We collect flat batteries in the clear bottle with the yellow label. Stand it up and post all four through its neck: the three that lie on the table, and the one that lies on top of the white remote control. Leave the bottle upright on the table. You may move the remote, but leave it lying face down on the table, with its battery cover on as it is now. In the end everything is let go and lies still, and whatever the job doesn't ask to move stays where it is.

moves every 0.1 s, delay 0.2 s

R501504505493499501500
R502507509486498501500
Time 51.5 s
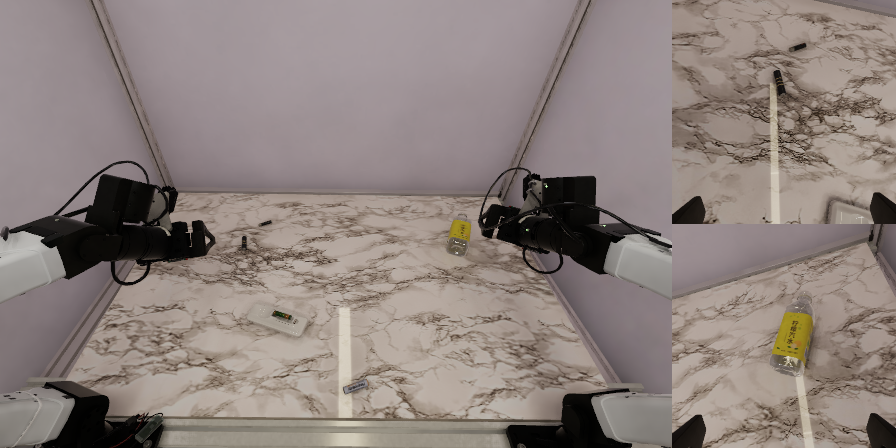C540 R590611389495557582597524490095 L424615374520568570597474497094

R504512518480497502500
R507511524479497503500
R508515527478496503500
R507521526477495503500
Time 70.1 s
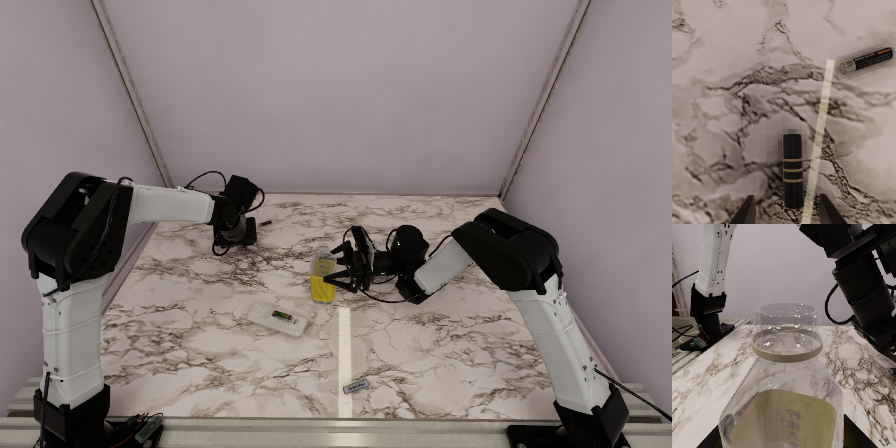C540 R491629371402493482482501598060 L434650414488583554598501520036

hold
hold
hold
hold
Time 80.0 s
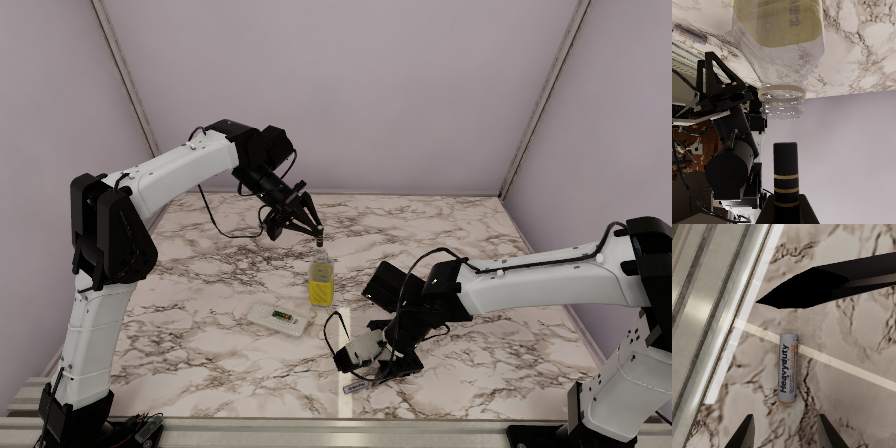C540 R516649322460590483462501593037 L492604371575557467539503592014

L499498500
R494504499500501500500 L500500499
R489508497500502500500 L501502498
R487515497500503500492 L501504498
R486523497500504500492 L500505498
R490522499500505499495 L499502498
R494521500500505499500 L499499498
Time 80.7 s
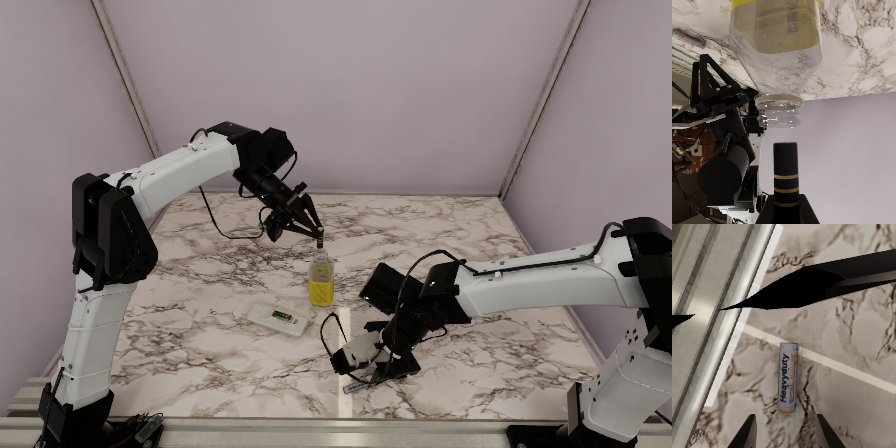C540 R513650321459590483462500593030 L492606371574558467539503592014

R499520500500505499500 L499499497
R502519499499504498500 L499499497
R504520497499503497500 L499500497
R505517497499502496500 L498502496
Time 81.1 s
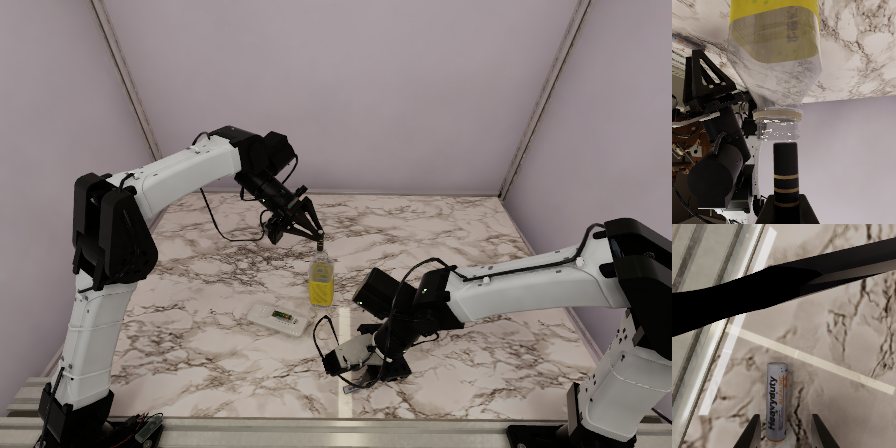C540 R510652322456589485465498594030 L492607371575557467539502592014

R505516496499502497500 L498504496
R506516496498502496500 L497507496
R506516496498502496500 L498510497
R506514496498502496500 L497510497
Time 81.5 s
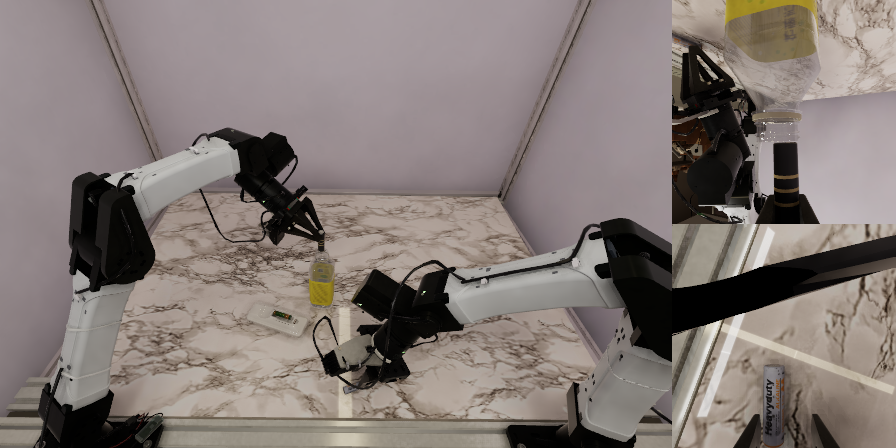C540 R510653322456589486465498594030 L492607371576556467539501592014

R504509498 L497513497499499504490
R501503499 L496516497499499504490
L496517497499499505490
L495517497498499506490
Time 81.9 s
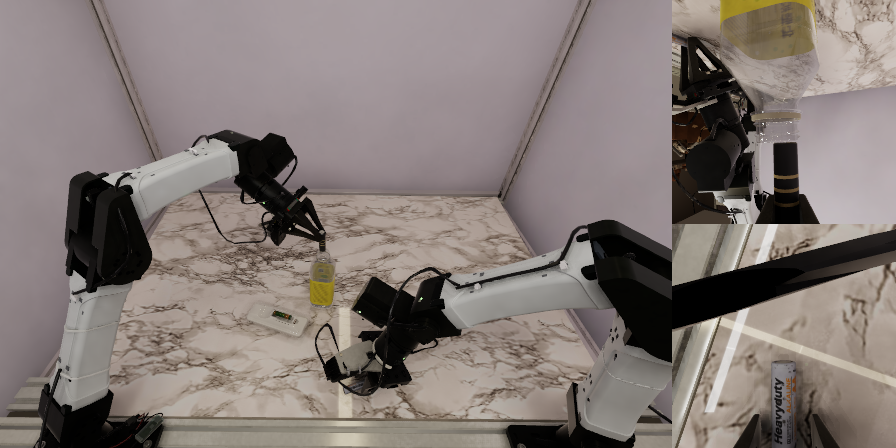C540 R511657321459590485467501594030 L493607371577554467540499592014

L495516498498498506490
L495517498498498507490
L495517498498498507490
L495516497498498507490
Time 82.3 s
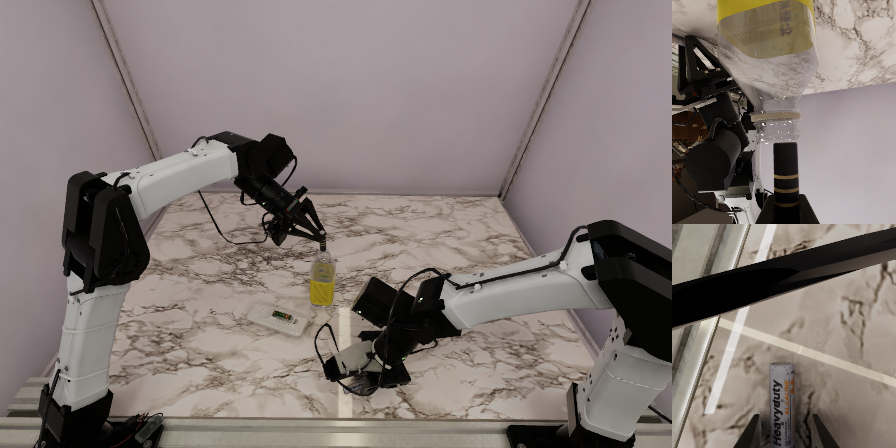C540 R511657321459590485467501594030 L493607371578553467540498592014

L494516497498498507490
L495516498498499507490
L495516499498499507490
L495516499498498507490
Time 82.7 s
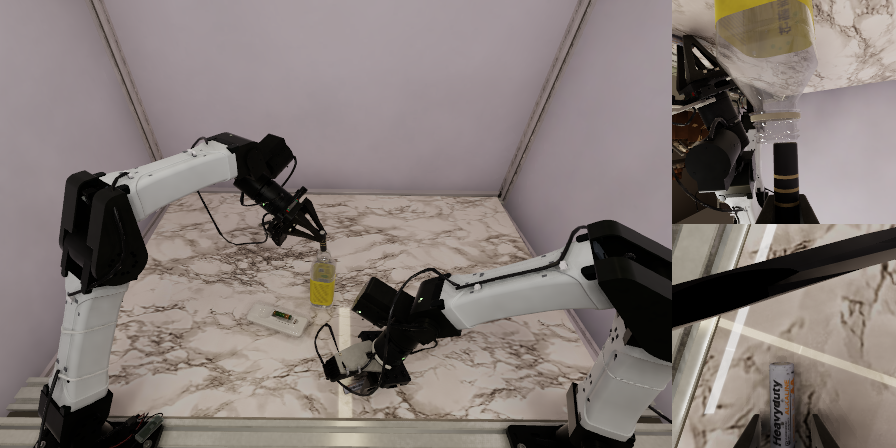C540 R511657321459590485467501594030 L493607371578553468540497592014

L495504499497498507490
L495493499497498507490
L496493497498499507490
L500494495497499504490
L501495493497500502490
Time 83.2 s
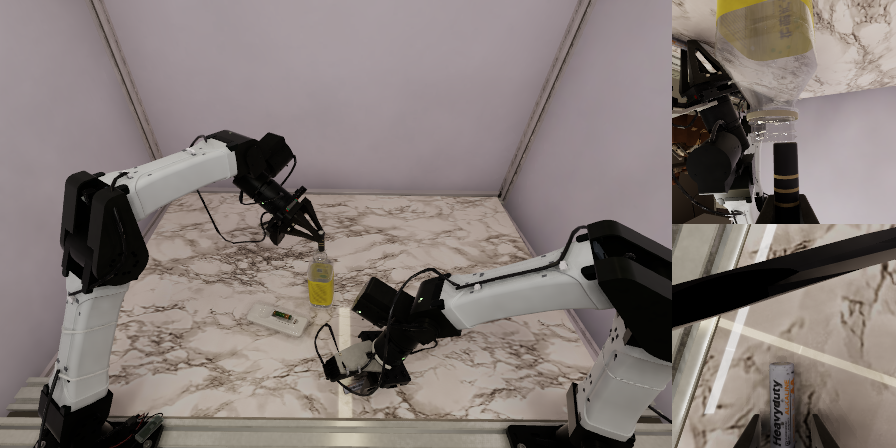C540 R511657321459590485467501594030 L492607371576557469539499592014

L502495494
L503494494
L503493495
L504493496
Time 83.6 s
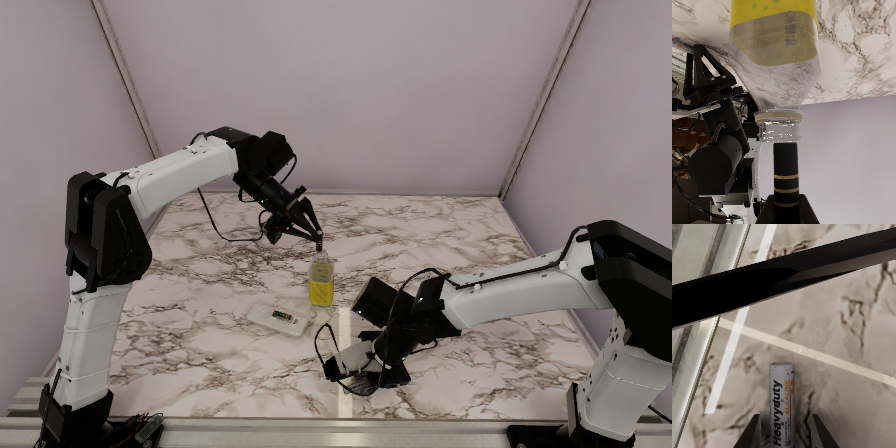C540 R511657321459590485467501594030 L491607371574559468539501592014

L504493496
L503494496
L502496498
L501497499
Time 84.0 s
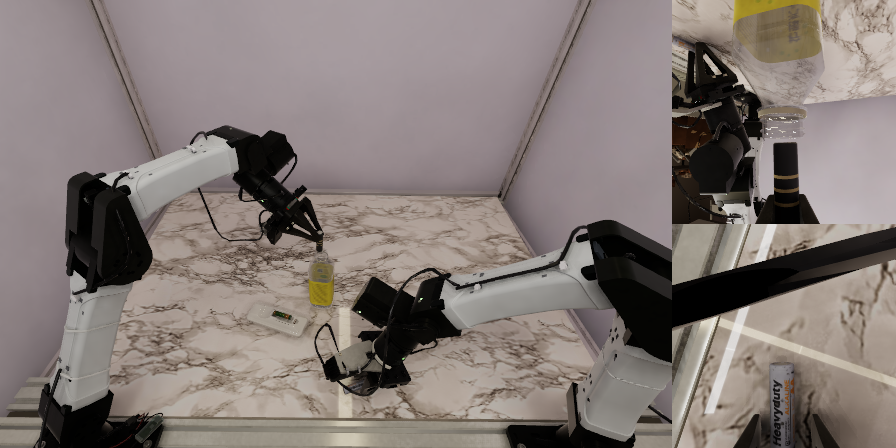C540 R511657321459590485467501594030 L492606370574559468539501592014

L501497500
L501498500
hold
hold
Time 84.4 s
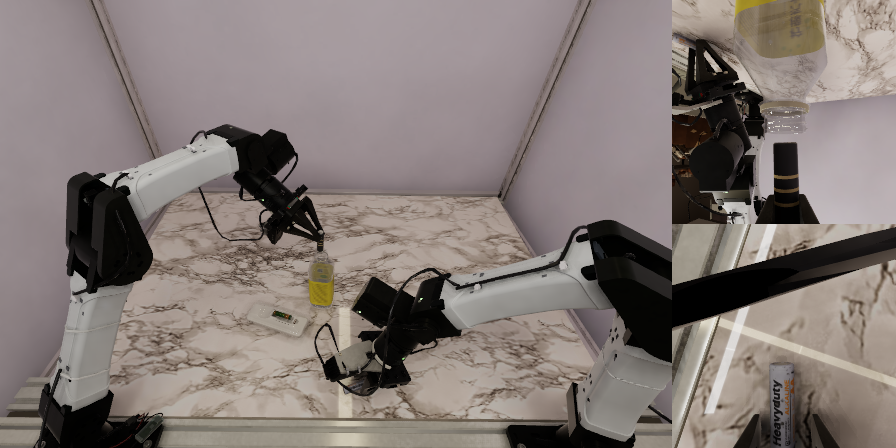C540 R511657321459590485467501594030 L492606370574559468539502592014

hold
L500500499
L500502500
L500503500
L500505500
L499508500
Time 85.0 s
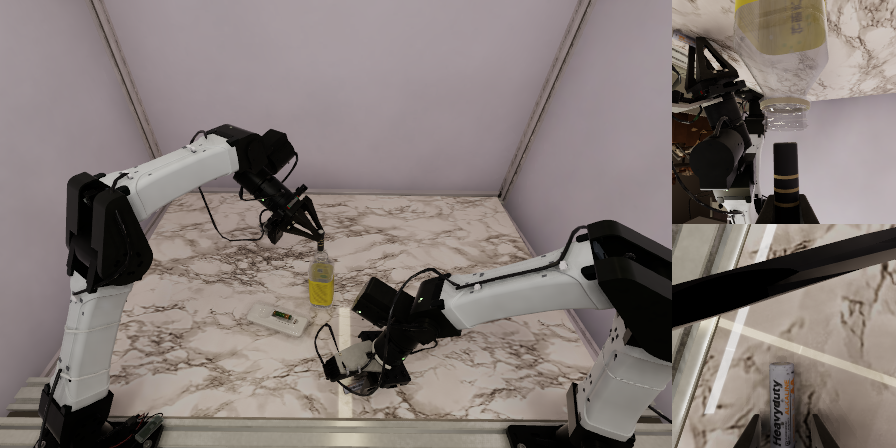C540 R511657321459590485467501594030 L492606370575558467539502592014

L499511501
L499513500
L500511501
L500508501
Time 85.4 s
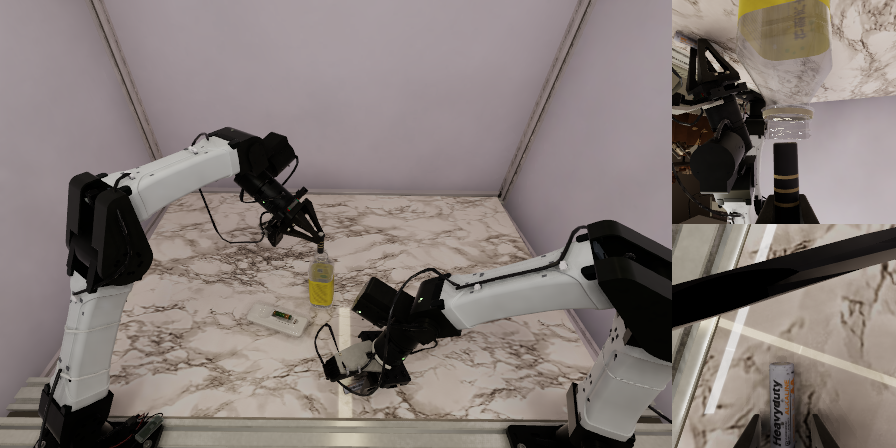C540 R511657321459590485467501594030 L492608369574558466539503592014

L500506501
L500506501
L499505500
hold
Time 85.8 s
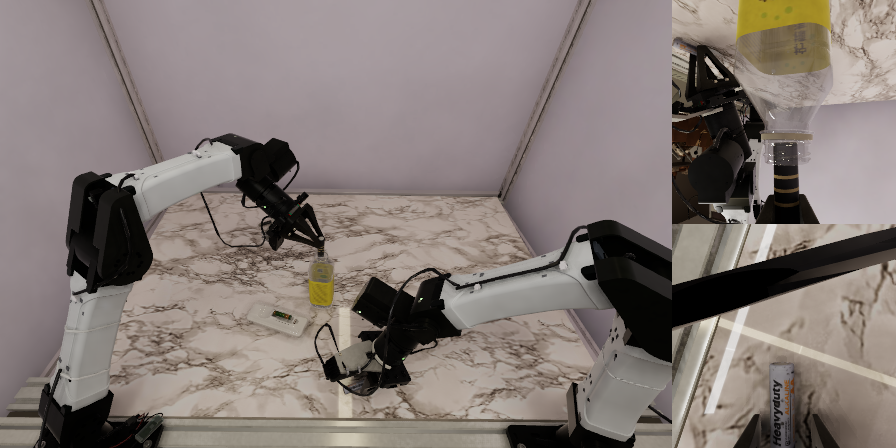C540 R511657321459590485467501594030 L492611370574558466539504592014

hold
L499498500
L499498499
L499497499
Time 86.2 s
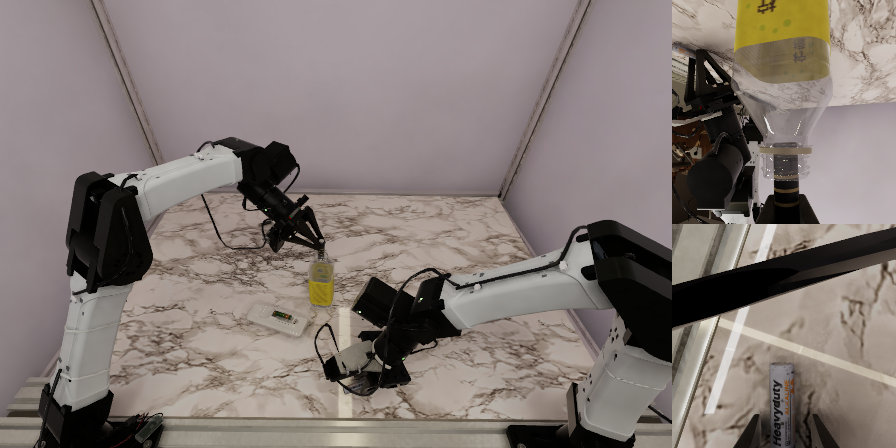C540 R511657321459590485467501594030 L492612370574558466539504592014

L499495499
L499493500
L499492499
L499493499
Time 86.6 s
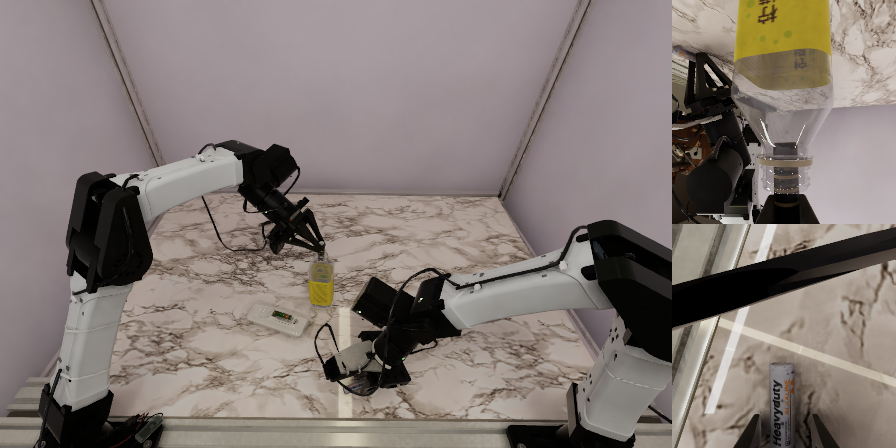C540 R511657321459590485467501594030 L492613370574558466539504592014

L499496500
hold
L500502500
L500502501
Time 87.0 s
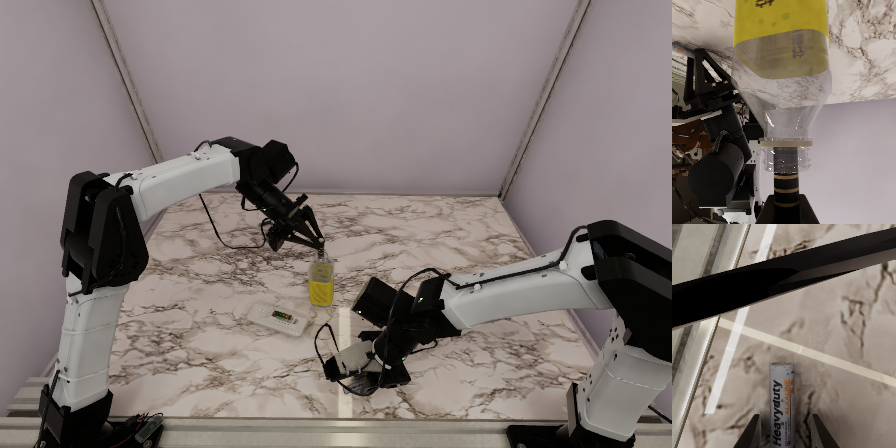C540 R511657321459590485467501594030 L492611370575558467539502592014

L500502501
L500502501
L500502500
L500502500
L500502500
L500502500
L500502500
L500502500
L500502500
L500502500
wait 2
R500500500500500500471 L500502500500500500517
R500500500500500500471 L500502500500500500517
R500500500500500500484 L499502500500500500516
R500500500500500500489
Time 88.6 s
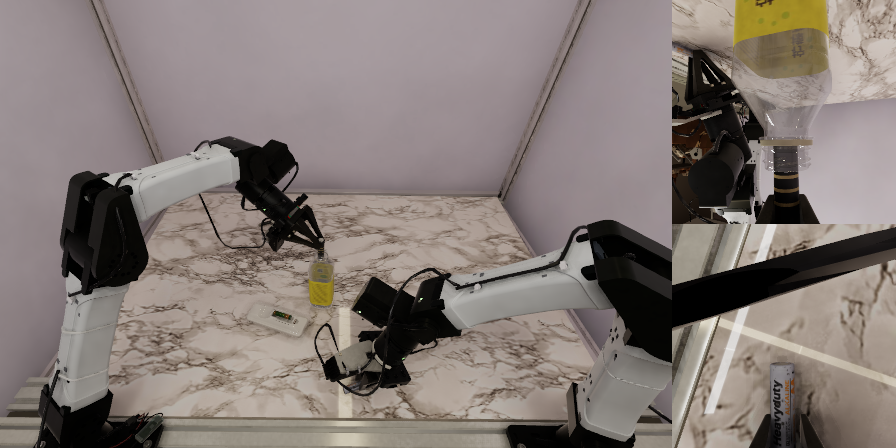C540 R511657321459590485467501594013 L492611370575558467539502592029

R500500500500500500489
R500500500500500500489
R500493501 L495496505503501500500
R500487501 L489493509505502499500
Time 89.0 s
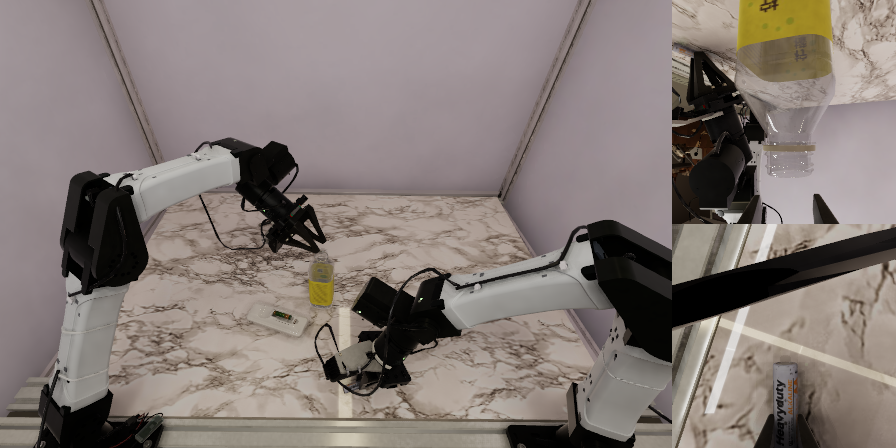C540 R511657321459590485467501594013 L492612369575558467539502592030

R498476505506497498490 L482493516512506498500
R496465509512494497490 L476494523519509497500
R492456515519490496490 L473502528524511498500
R488449520524487496490 L473510528525513500500
R488448524527486495490 L474516528527514501505
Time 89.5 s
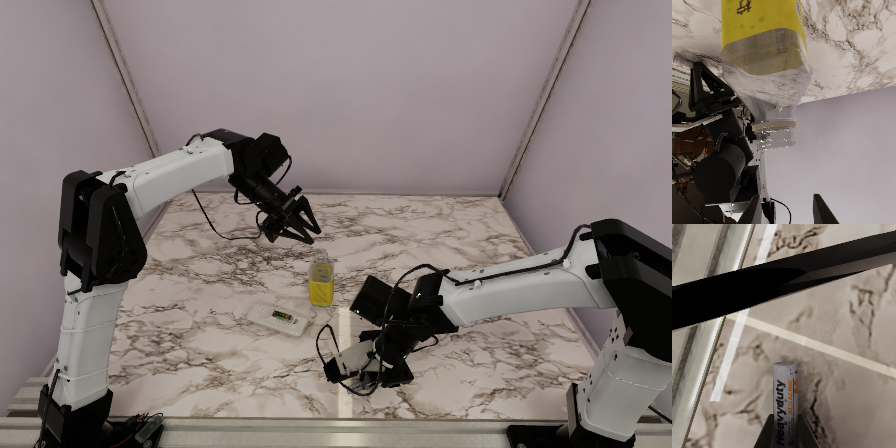C540 R513653321466593487464500593013 L487607374576558471544487589030

R490450526528487493490 L475517529528515501505
R493454528529487491490 L474518530529515502505
R494457529528487489490 L474517532530515502500
R494461531528488487490 L475517533530515503500
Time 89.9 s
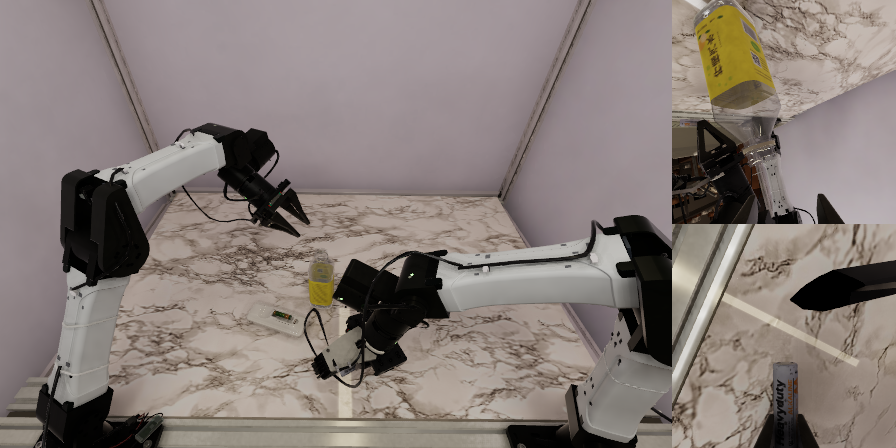C540 R508641326472596504451483586013 L481610382574563477553466578035

R495465532528488485490 L475518533530515503500
R496466532528489484490 L476519534531515503500
R496464533527489484490 L476520534531515504500
R495462534527489484490 L477520536532515504500
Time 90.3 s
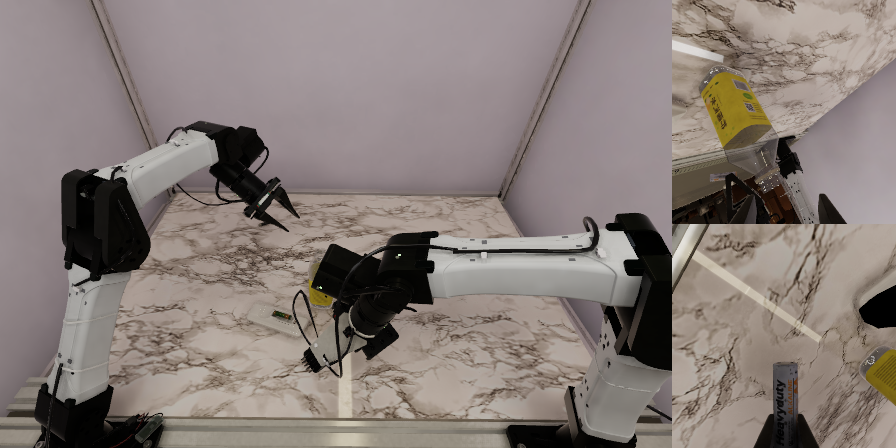C540 R505631332483596522439472574013 L474613389572567484561449560036

R495462535527489483490 L477522536532515505500
R495462536527489482490 L477525537531515505500
R495462535527488481490 L476527537531515506500
R495462536527488481490 L476528537531515507500
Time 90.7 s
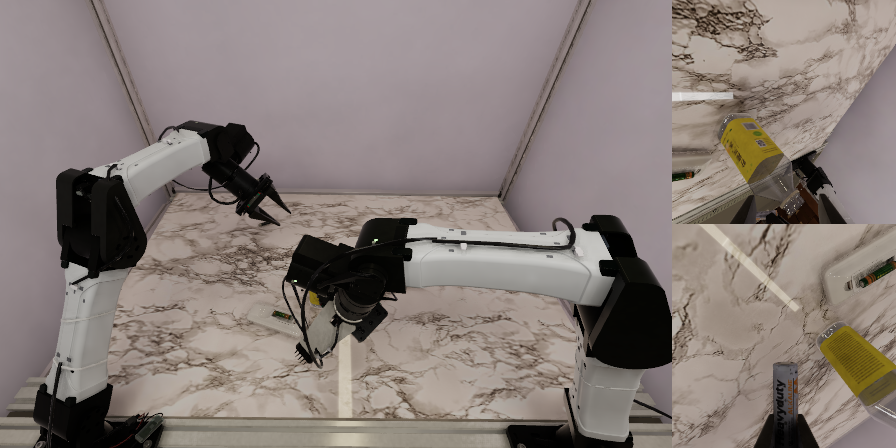C540 R502623340493591541427468560013 L469616397571571494567436536036

R496461536526488480490 L476528537531515507500
R495461537526489480490 L477527538531515508500
R495460537526489479490 L478526538531516508500
R495462538526488478490 L477527539531516509500
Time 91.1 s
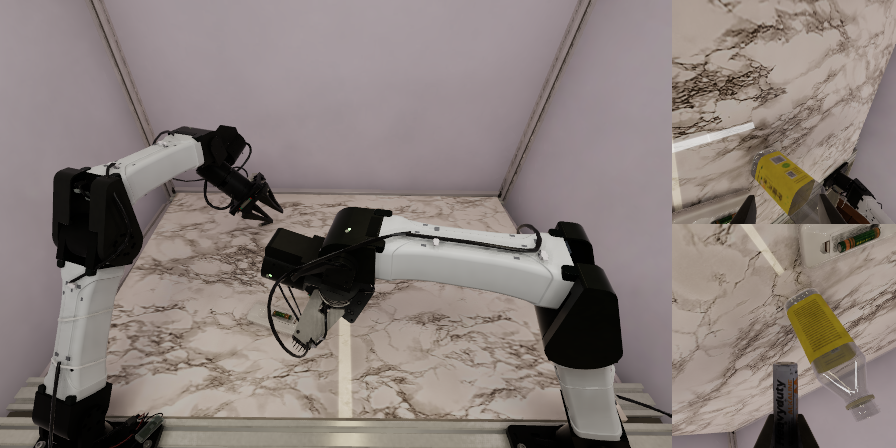C540 R498616348502582557416471545013 L463621405569573503572431510036

R496462538525488477490 L477528538531516509500
R495463539525488477490 L477528538530516510500
R495463541524488477490 L477527538530516510500
R496468540524488476490 L478527539530516510500
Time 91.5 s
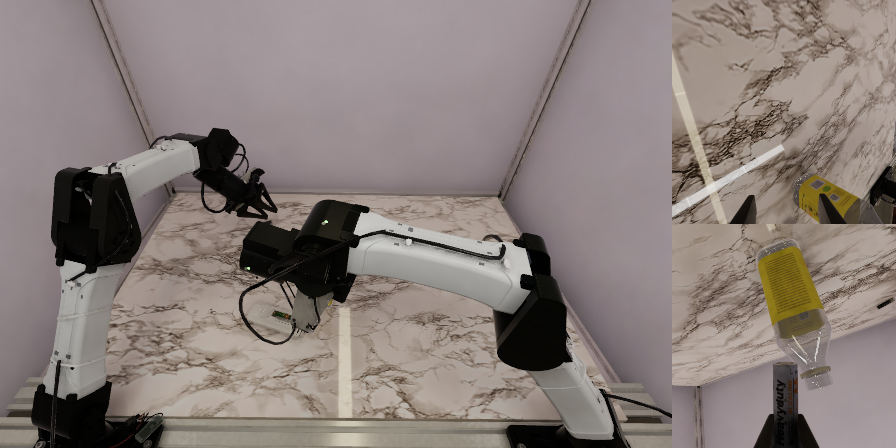C540 R494610357507569572407480530013 L457626413567574513574436483036

R497472540524488476490 L478527538530516511500
R499477535520492481490 L477528537529517511500
R498482529517495488490 L477528537529518512500
R499478521514498495490 L477528537528518512500
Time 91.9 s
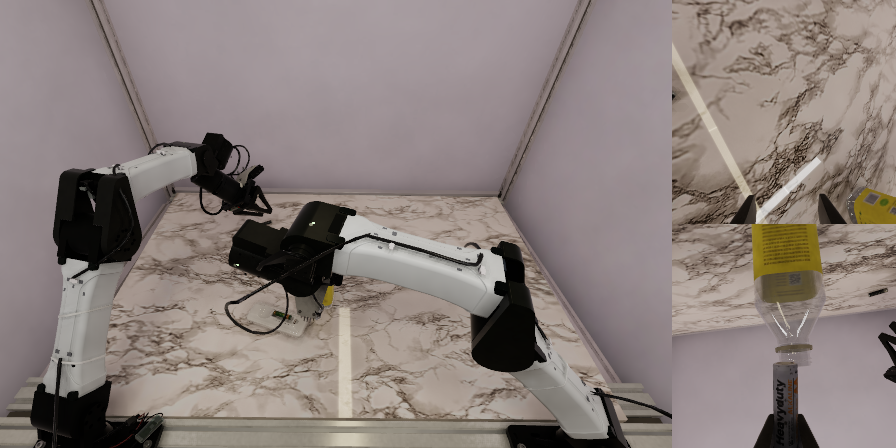C540 R492609364511556582401500514013 L452631422565573521573447457036

R501480516512499498490 L478527537528519513500
R503478513510501500490 L479524538528520513500
R504475512509502502490 L481519538528520513500
R504470511509502504490 L484512531523516510500
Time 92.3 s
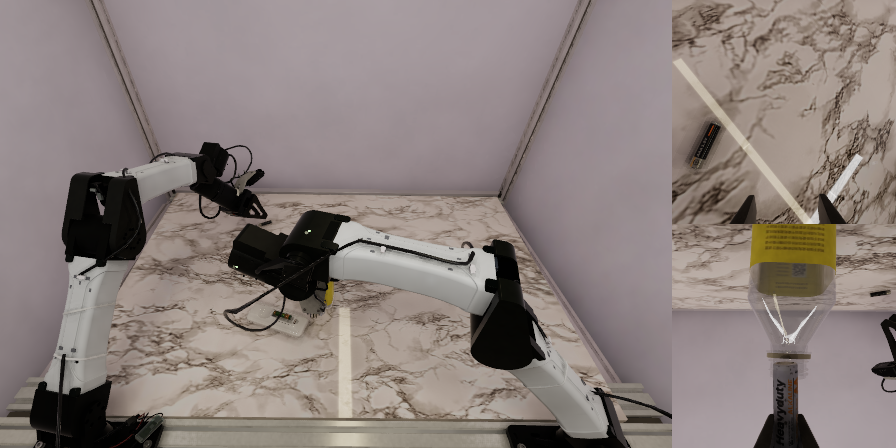C540 R491611367512552584401507510013 L447640429563573525567463436036

R504470511509502504490 L485512526520514510500
R504472510509502504490 L487512522517513509500
R505475508507502504490 L488511522516512508500
R504478504505502504490 L488513520513511508500
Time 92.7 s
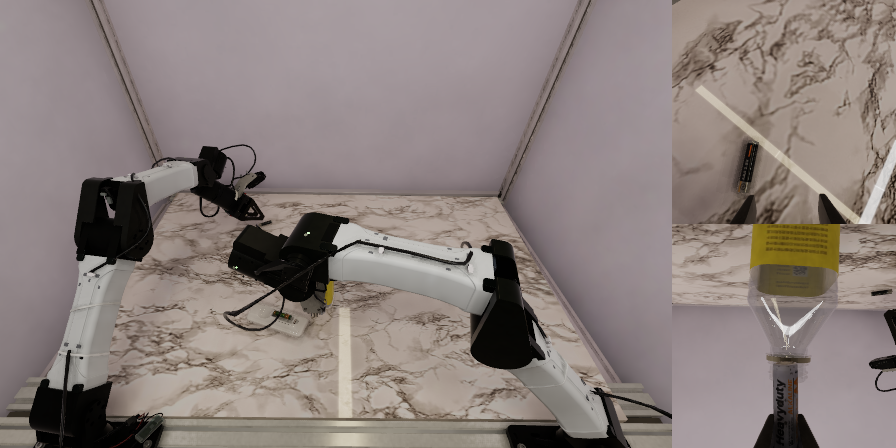C540 R491609369512549586401507510013 L445644434563573527558479421036

R502486501503501503490 L489511515510507507500
R500495499 L490511512508506506500
R500504498 L491511509506506506500
R499507498 L491512510506506506500
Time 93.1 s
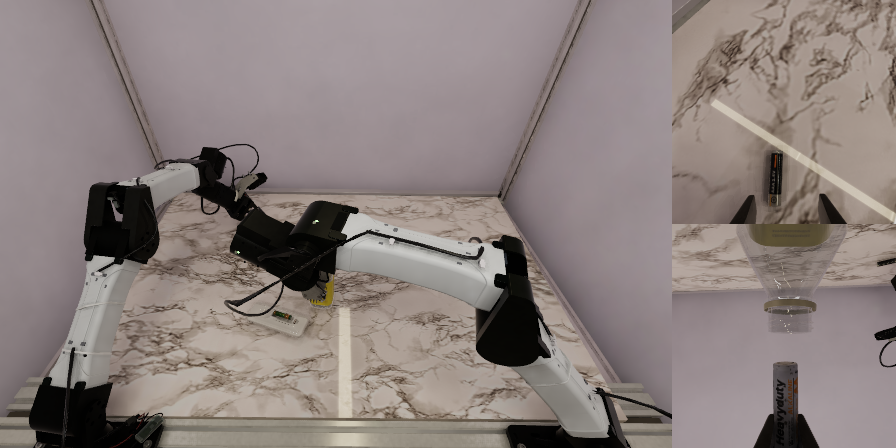C540 R492602370511544589401501512013 L443646438562573529552489415036

R499508498 L491515510506506506500
R499507498 L490515507505505505500
R499507498 L491512506504504504500
R499507498 L491508506503502504500
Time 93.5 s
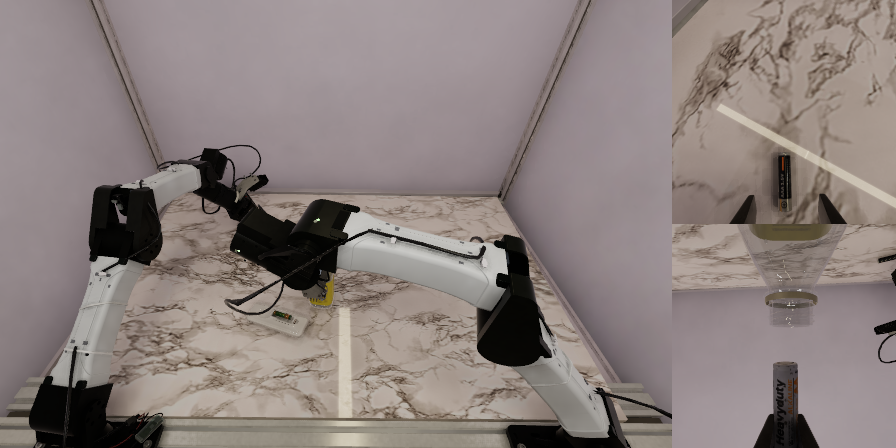C540 R492602370512544589401501512013 L443648439562573528547494412036

R499507498 L492506506503501503500
R500507498 L493505506502500503500
R500507499 L493504506502500502500
R500505499 L493505506
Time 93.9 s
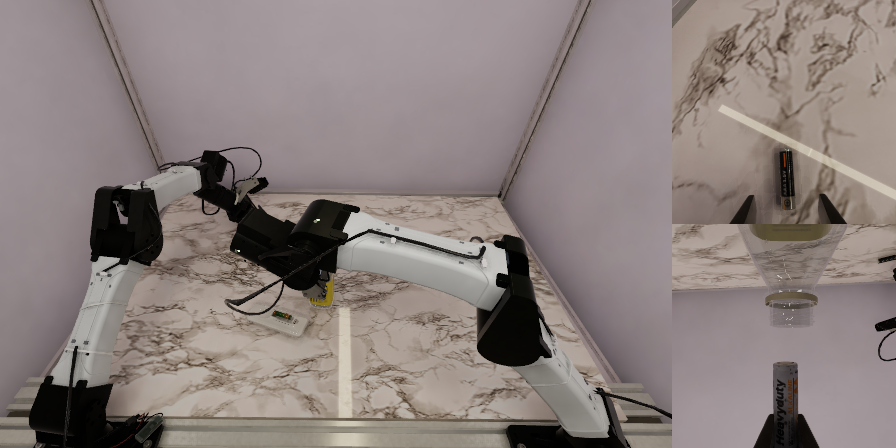C540 R492602370512544589401502512013 L443649439562573528545496411036

R499502499 L494505505
L495504503
L497502502
hold
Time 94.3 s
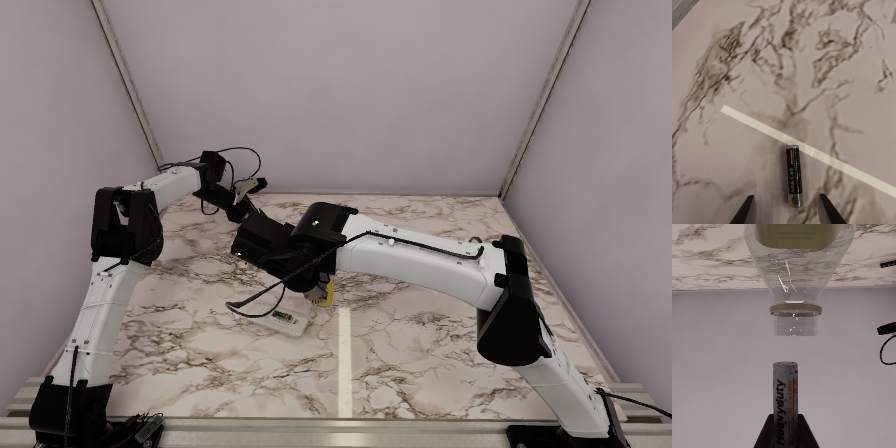C540 R492603370512545589401503512013 L441650440562573529545497411036

hold
hold
hold
hold
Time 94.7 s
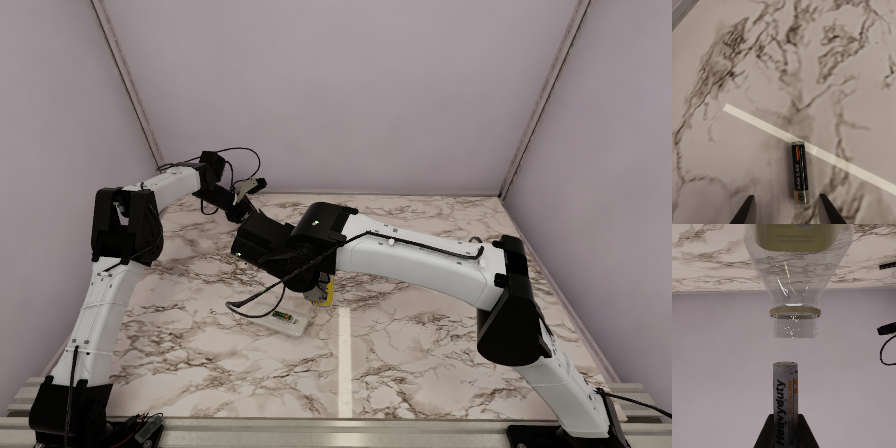C540 R492604370512545588401503512013 L441650441561574529545498411036

R497502503 L504498499
R494504505 L508496497500499500500
R494504505 L510498497
R494506503 L512499496499497500500
R497508503 L511500496
R497508502 L511499497
R497508502 L511496499502498499495
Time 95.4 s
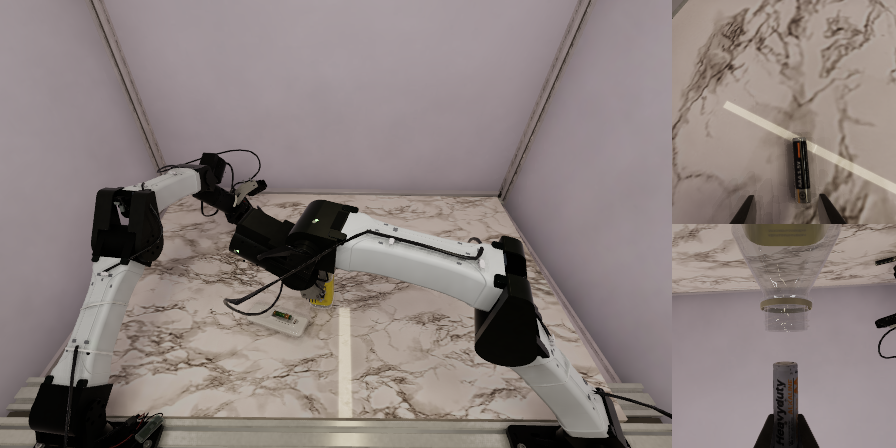C540 R491603370511545589401501512013 L441653440559575529546497411036

R497508502 L509495500503498499495
R497507502 L508496500502499499500
R498504502 L508493499
L508495498
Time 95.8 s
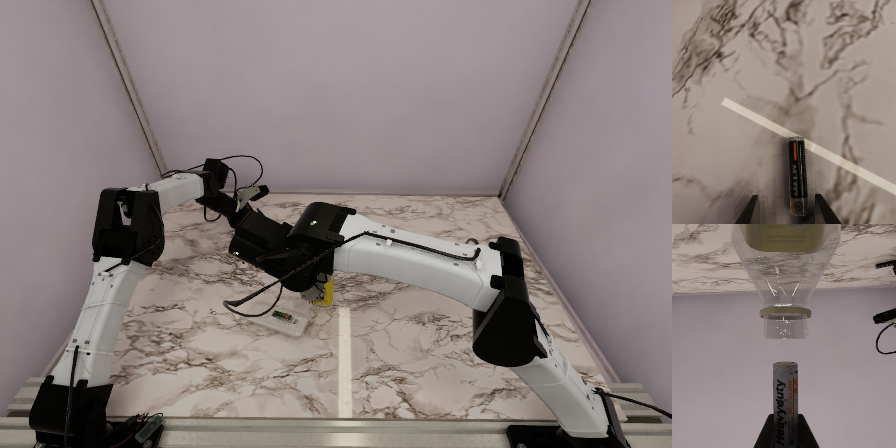C540 R491605370512545588401502512013 L441656440559575530547498412031

R500497501 L508498498
R500497501 L508499498
R500497501 L508499497
R500497501 L508499497
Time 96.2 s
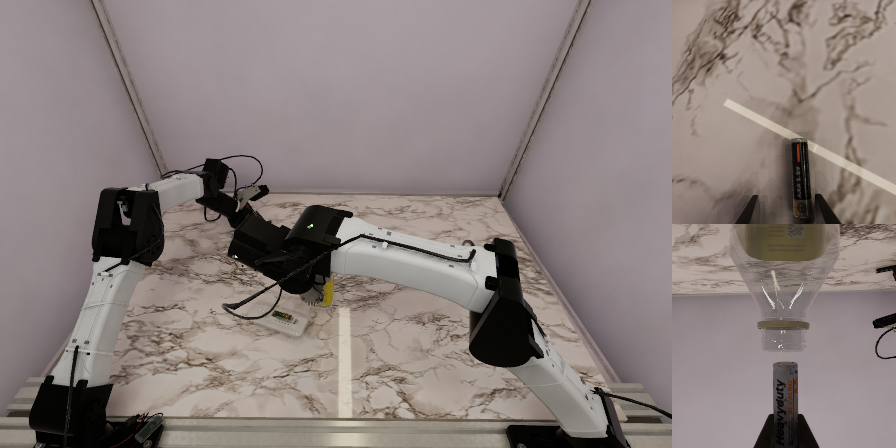C540 R490605371512546588401503512013 L441656441559575530547499412031

R500498501 L508499496
R501498501 L508499495
L508499495
L507499495
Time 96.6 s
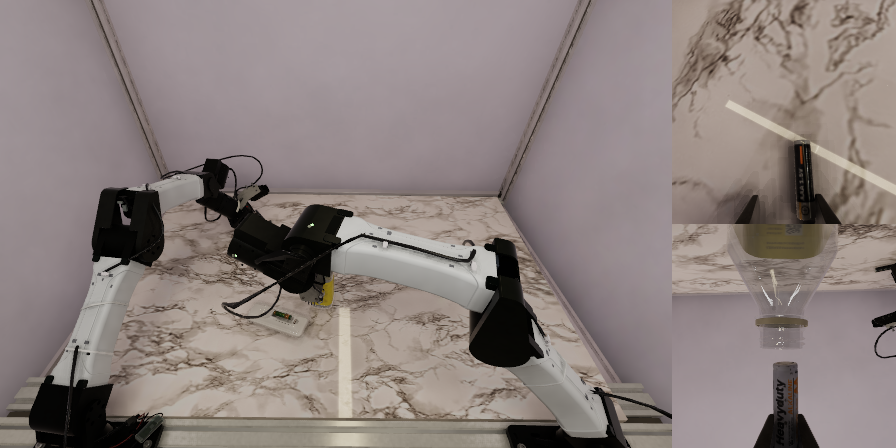C540 R490605371512545588401502512013 L441656441559574531547499412031

L507499494
L505499494
L503499495
L501499497
